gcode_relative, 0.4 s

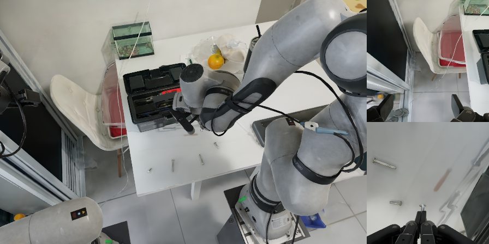R 328 -197 93, 6 -19 -98, 95 32 0, 4. L 352 355 400, 50 -1 -86, -2 -100 0, 89. Camera -170 38 934, 53 -16 -83, -29 -96 0

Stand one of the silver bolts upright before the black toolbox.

T1 G91 G1 X4.2 Y34.1 Z-5.5 A-13.1 B-4.8 C9.9 S0.2
